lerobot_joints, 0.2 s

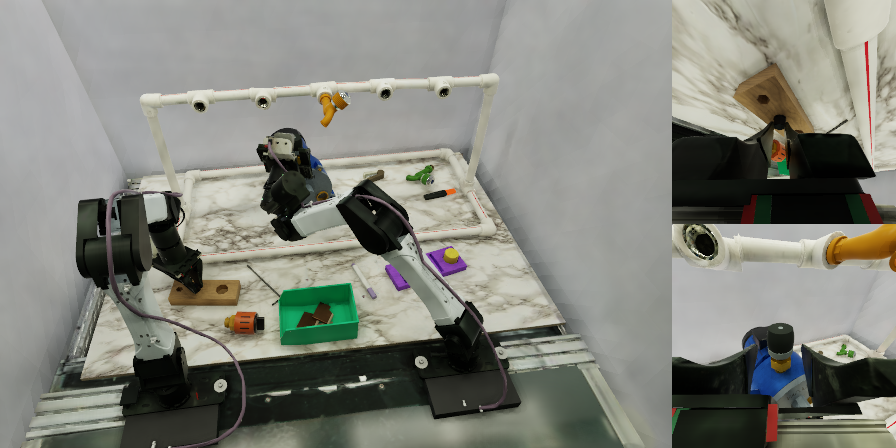R joints 48 138 98 81 60 -37, 490 16 267, 90 -29 32, -31 -95 1, 66. L joints 2 97 60 -53 1 -52, 264 289 48, 0 -1 -100, 81 -58 1, 16. Camera -425 22 886, 71 -9 -70, -12 -99 0
{"right_j1.pos": 48.4, "right_j2.pos": 138.4, "right_j3.pos": 98.0, "right_j4.pos": 80.6, "right_j5.pos": 60.0, "right_j6.pos": -37.0, "right_grip.pos": 76, "left_j1.pos": 2.1, "left_j2.pos": 97.4, "left_j3.pos": 59.7, "left_j4.pos": -52.7, "left_j5.pos": 1.1, "left_j6.pos": -51.7, "left_grip.pos": 19}

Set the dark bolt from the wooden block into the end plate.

{"right_j1.pos": 48.4, "right_j2.pos": 137.8, "right_j3.pos": 98.5, "right_j4.pos": 81.2, "right_j5.pos": 60.0, "right_j6.pos": -37.0, "right_grip.pos": 76, "left_j1.pos": 2.1, "left_j2.pos": 97.8, "left_j3.pos": 60.1, "left_j4.pos": -53.1, "left_j5.pos": 0.9, "left_j6.pos": -51.8, "left_grip.pos": 0}
